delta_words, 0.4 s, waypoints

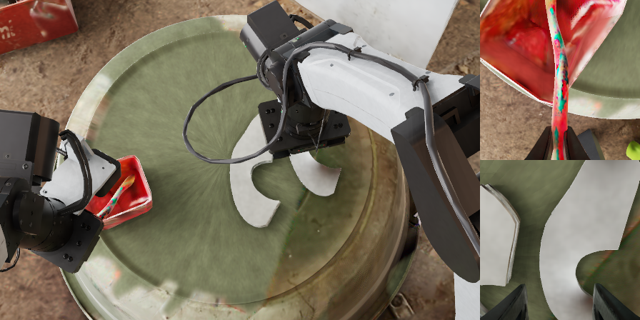R 52 827 321, 0 100 3, 97 0 22, 45. L -227 782 189, 8 99 14, 87 0 -49, 9. Camera 1043, -3 94 34, 100 4 0

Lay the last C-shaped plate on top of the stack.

R right 0 tipaway 0 open 1 L left 1 near 1 tipaway 0 close 2
